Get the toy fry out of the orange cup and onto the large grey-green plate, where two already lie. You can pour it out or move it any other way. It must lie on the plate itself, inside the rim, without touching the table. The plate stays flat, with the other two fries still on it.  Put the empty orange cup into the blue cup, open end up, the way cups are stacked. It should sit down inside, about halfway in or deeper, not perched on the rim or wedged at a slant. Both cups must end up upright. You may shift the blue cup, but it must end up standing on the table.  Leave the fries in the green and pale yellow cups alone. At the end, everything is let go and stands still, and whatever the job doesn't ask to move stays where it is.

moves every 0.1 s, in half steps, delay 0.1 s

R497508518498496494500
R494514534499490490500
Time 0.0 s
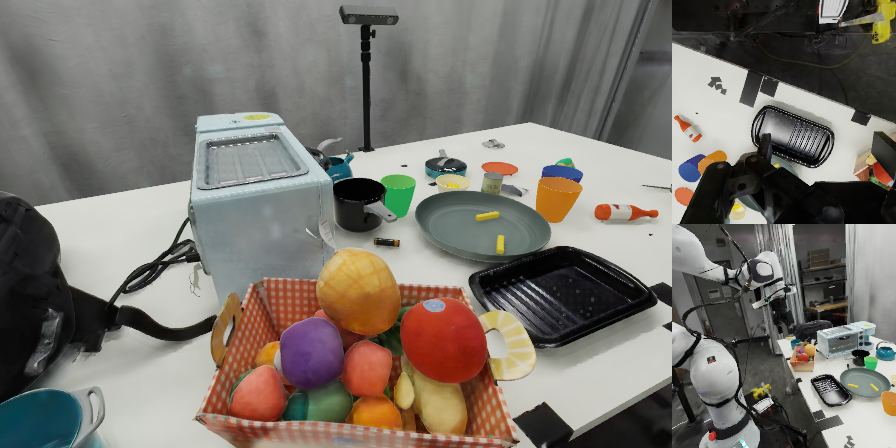C531 R595498295512599508426514434088e683414222

R490530570497480480500
R482542601496472472500
R474558635492464463500
R468574656489460457500
R466586666487456453500
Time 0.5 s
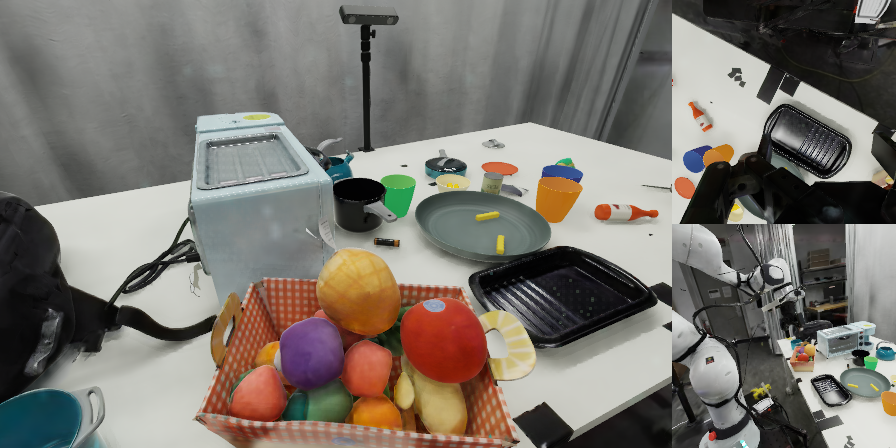C531 R597505311528595511442526423088e671410235

R464594668487454451500
R464600666487454451500
R466602662487454451500
R474600657487454451500
R483598653487456449500
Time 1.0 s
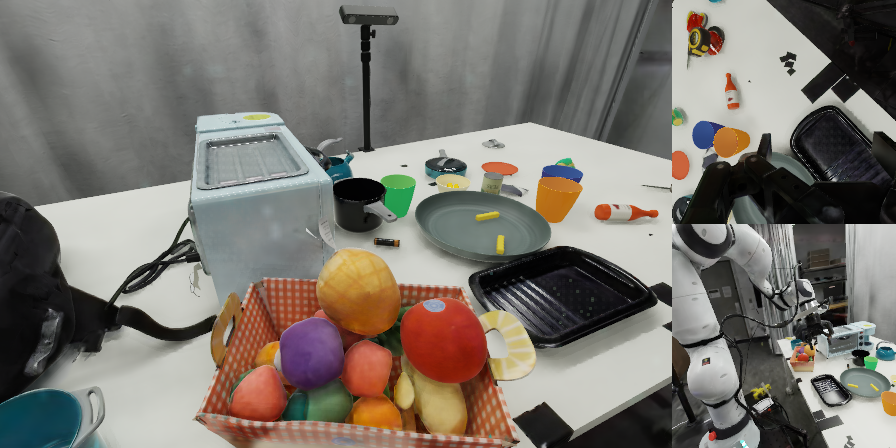C531 R595524339552583519477535409088e647411265

R489596648487456449500
R493596646489456449500
R500596638489456449500
R504594632489456447500
R507592623491456447500
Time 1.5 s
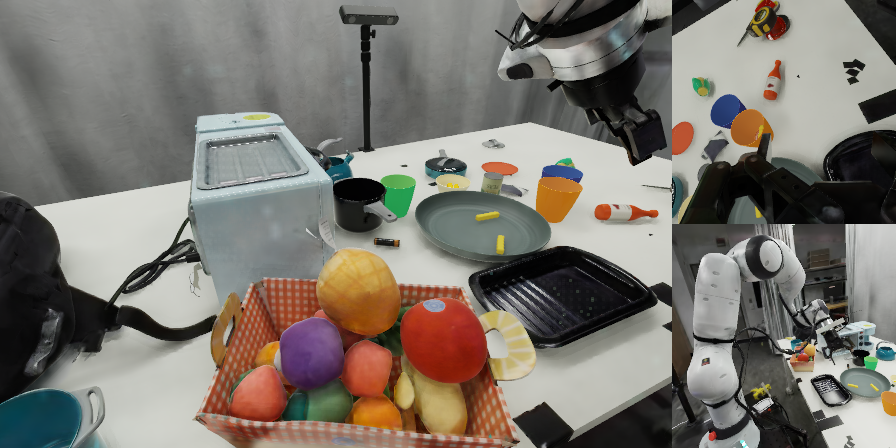C531 R597543364568566532516530406088e631426289

R507588617493456447500
R510582607493456447500
R512578599493456447500
R513566585495458452500
R514556573495462456500
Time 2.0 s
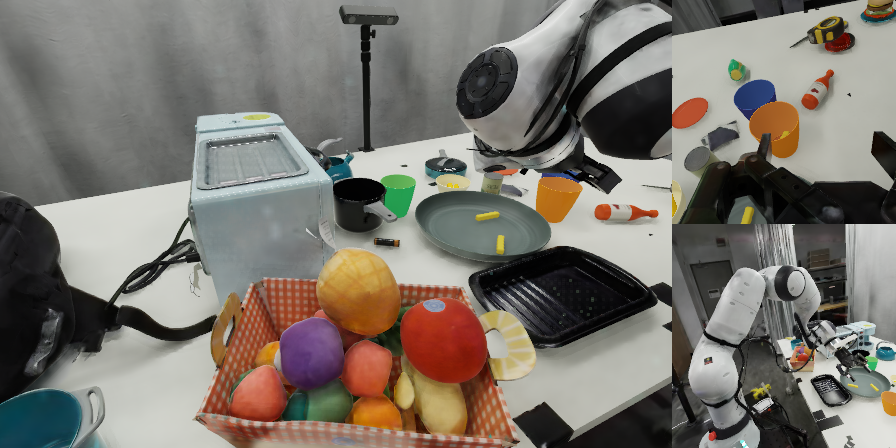C531 R601561382574545550550514414088e620442300

R511540557496468462500
R507526547498472468500
R502512536499480476500
R498504528501484482500
R493494522501490488500
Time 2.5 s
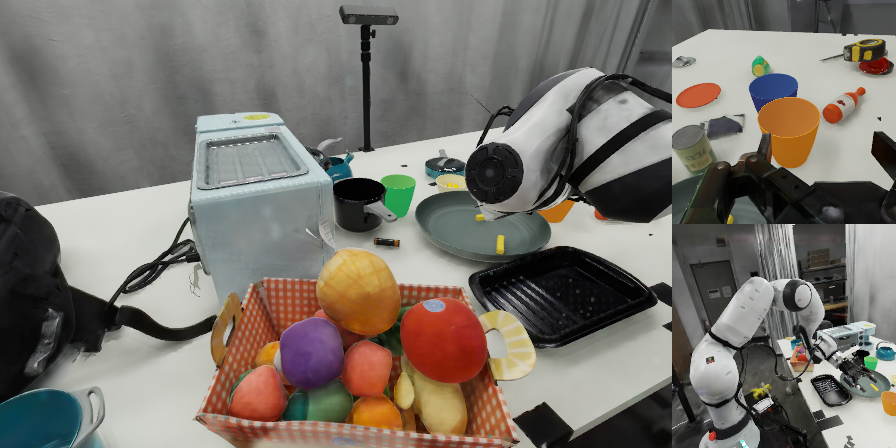C531 R605570388571534561565502424088e616451303

R491490517502494492500
R491488515502496494500
R493488516502498494500
R493488514502498494500
R495490514502498494500
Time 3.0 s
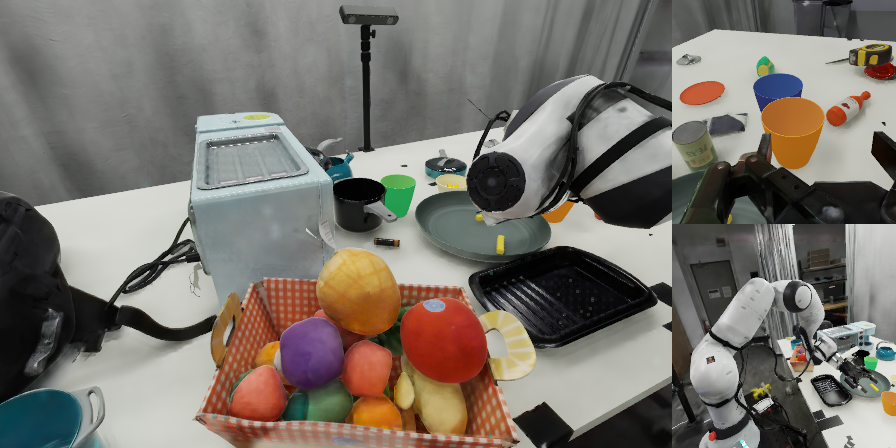C531 R604569389571533562566500425088e615452303

R495492512
R496496508
hold
hold
hold
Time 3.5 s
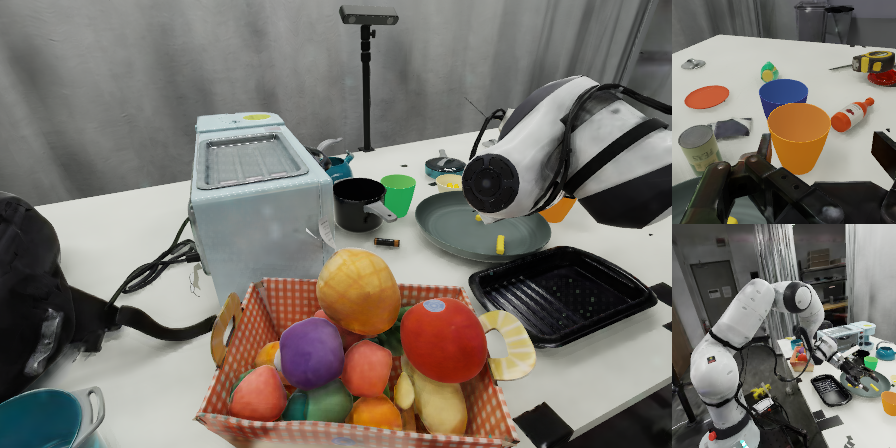C531 R604568390571530563567499425088e614453303

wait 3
R504508508
R505518516
R512532531
R518544541
R527550548
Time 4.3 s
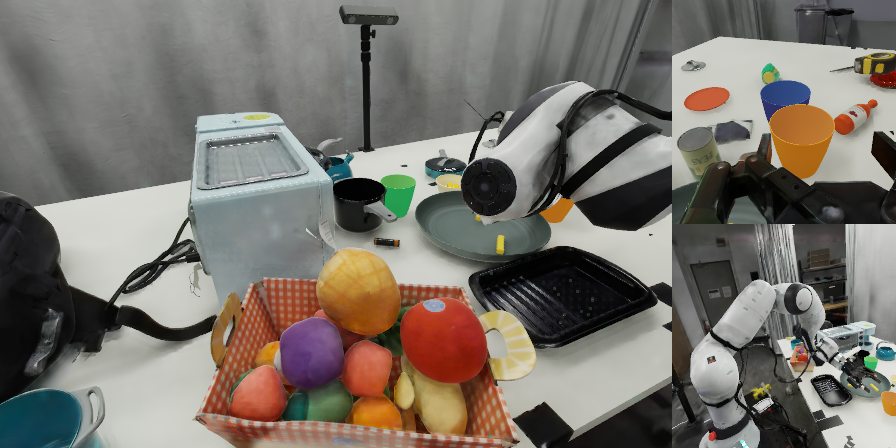C531 R605570393572528564567499425088e614455305

R531554552
R537550552498500506500
R541544553498500508500
R537538546498500508500
R534532540498500508500
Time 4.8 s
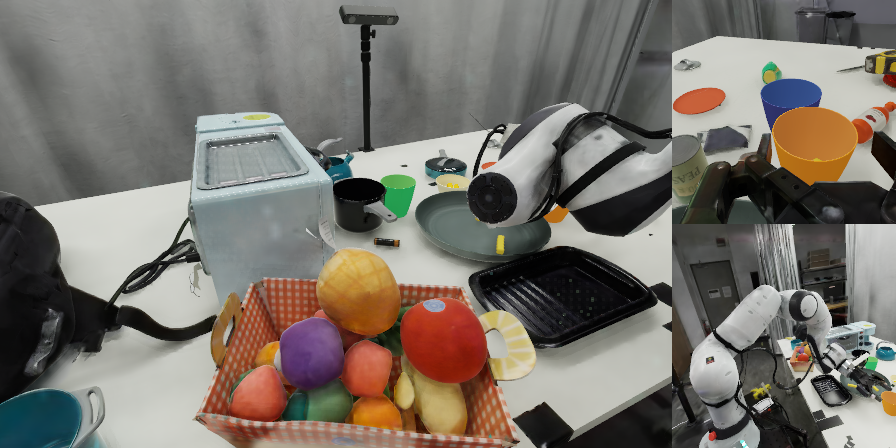C531 R613576402572528564566499425088e615461309

R526526532498500508500
R519522523496498506500
R511520517496498506500
R507518512496498506500
R504516508496500508460
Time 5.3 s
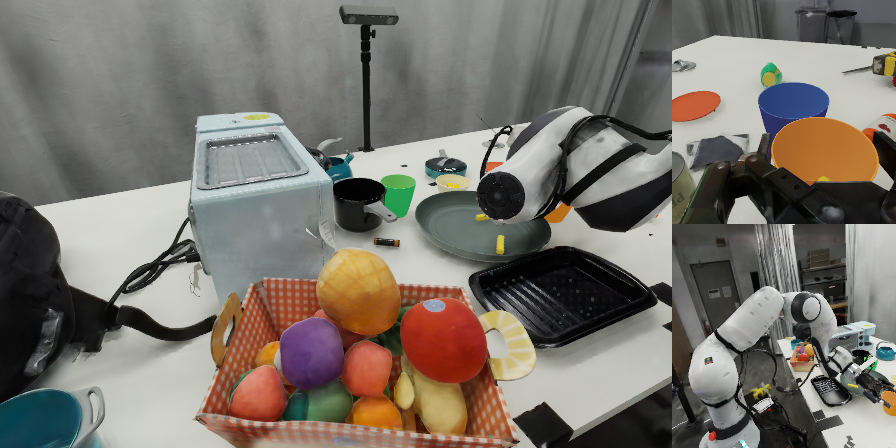C531 R617578406572528564567499425088e616463311

R500516506496500508460
R500514504496500508460
R500514502496500506460
R500514502496500506460
R500514502496500506460
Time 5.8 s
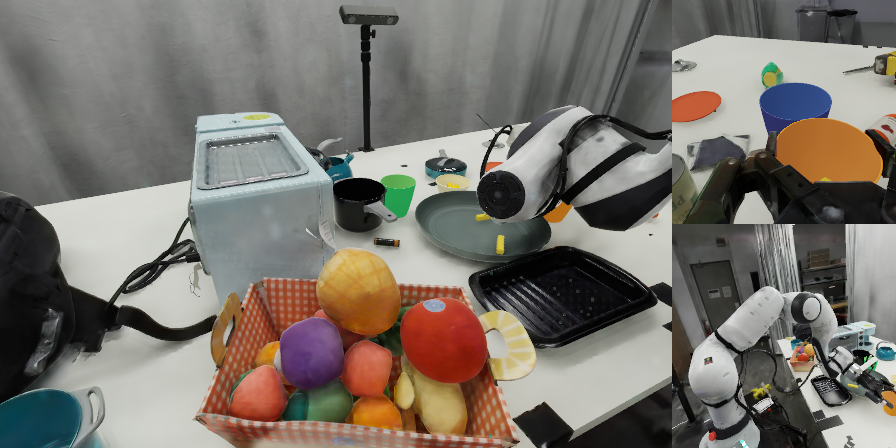C531 R617578407572528564567499425077e617463311

R500514500498500506490
R500514498
R500514496
R500514494
R498488494
R496462494
R487434489
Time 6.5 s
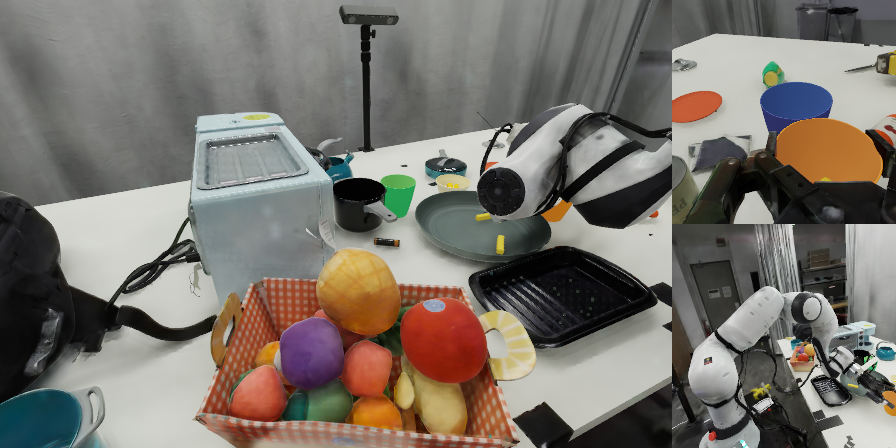C531 R617578408571530564567500426077e617461311

R479406481
R474406472
R472414464
R484438461
R498458464
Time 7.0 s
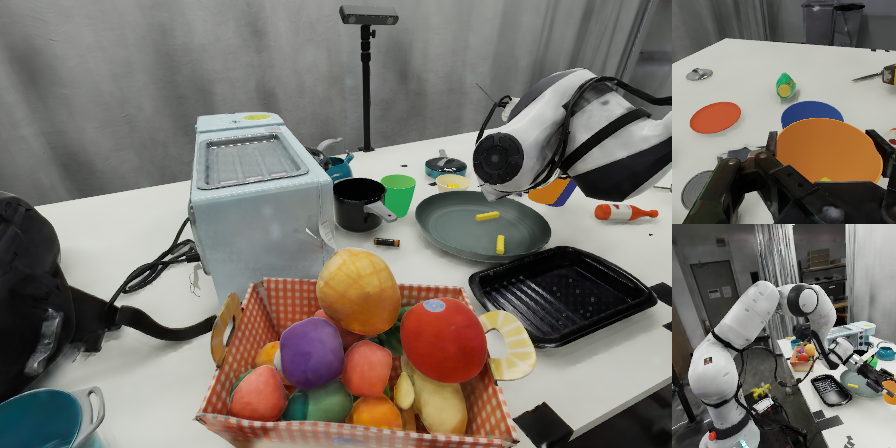C531 R610567409569532565568501427077e618455309

R508472466498504496490
R514478471498506494490
R514478473500506496490
R507478478
R503480484
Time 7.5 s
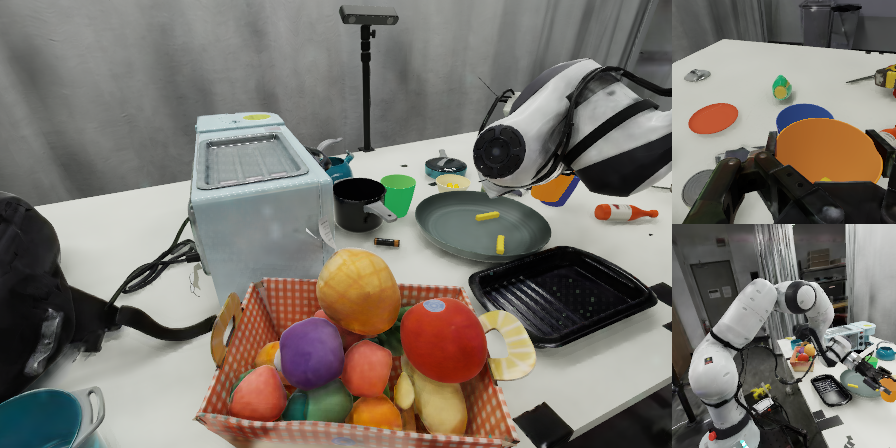C531 R612565406571531564567500426077e619453307

R500488492
R500494496
hold
R502504502
R500504504
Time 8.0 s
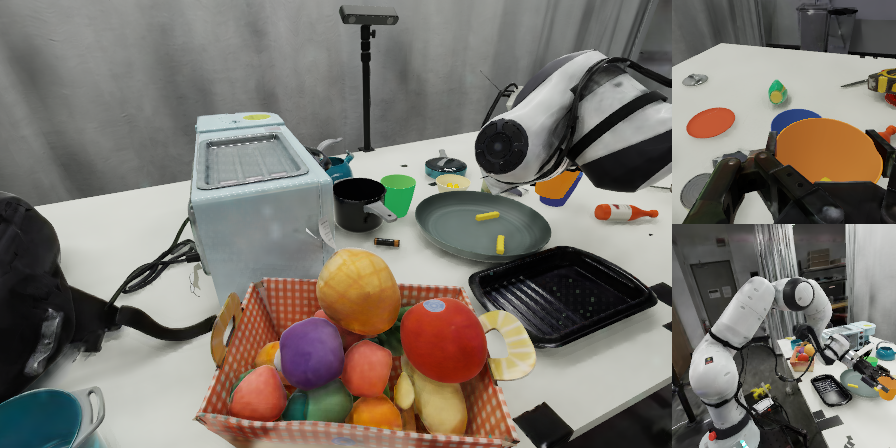C531 R612563404571531563566500425077e619451306

R500504504
R500504504
R500504504
R500504504
R500504504
R500504504
R500504504
R500504504
R500504504
R500504504
R498504504
R498504504
R498502504
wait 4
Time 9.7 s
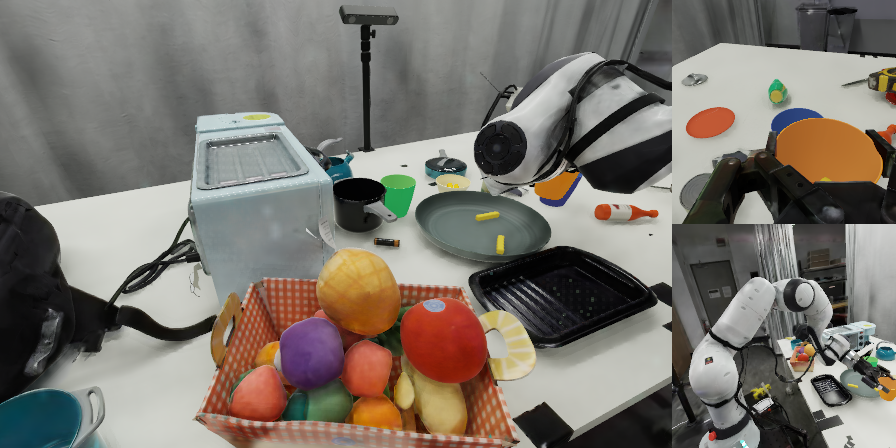C531 R611563405571531563566500425077e618451306

hold
R481500491494500504490
R461500484489502509490
R424502465481506521490
R395502452472510530490
R371502442463512542490
R357500439457512547490
R361502444455512553490
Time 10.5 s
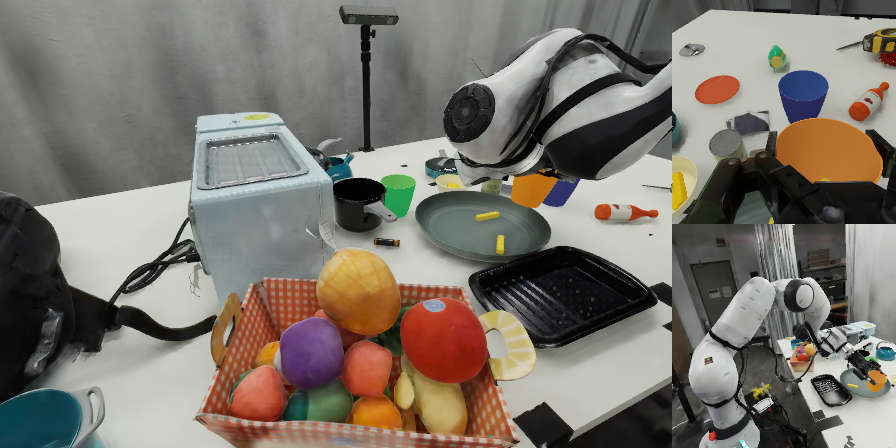C531 R593565396567553552560502420077e619451306

R369506448455512555490
R385512455456514557490
R394518458458514560490
R406524464460512560490
R414528467462512560490
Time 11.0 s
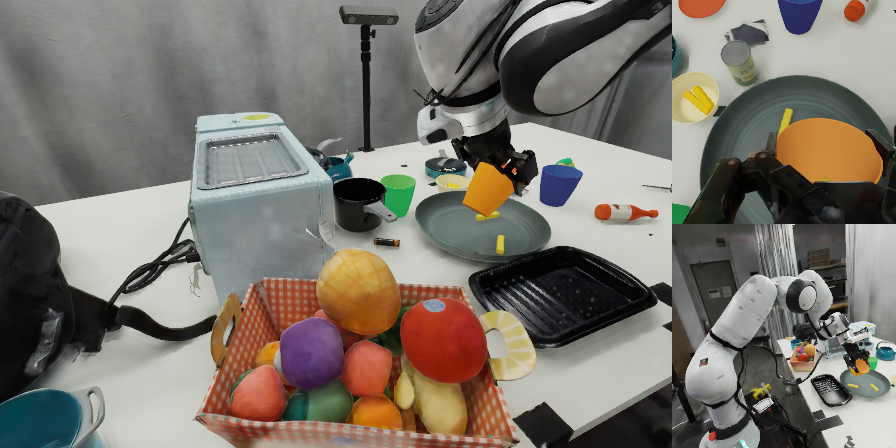C531 R570568387546585527550501413077e624449309

R428534472464512562490
R435538474466512562490
R449542477468512564490
R461542478470512564490
R475540480472508562490
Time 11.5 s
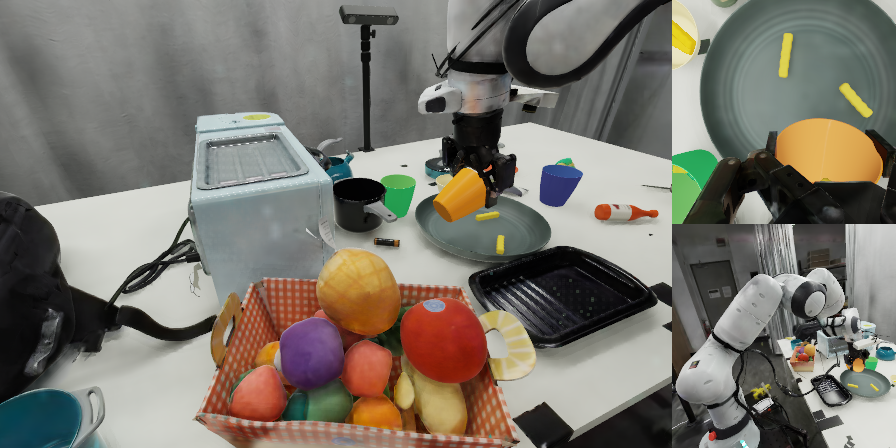C531 R559575384510599504538500408077e635451316

R483536481474504561490
R489530481479498557490
R489526481481496553490
R489522481483494551490
R487518481485494549490
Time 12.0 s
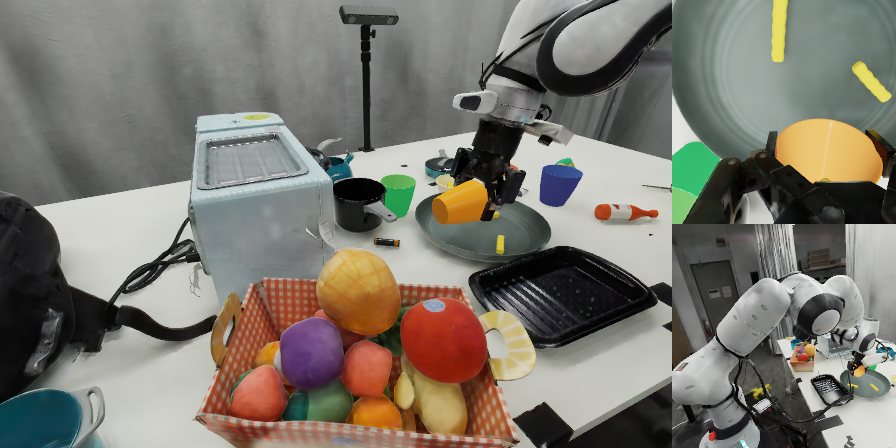C531 R560582384476597490534499406077e651457324

R485512483485494547490
R485508483485494547490
R485502485487494543490
R483496487489494541490
R483494487494496534490
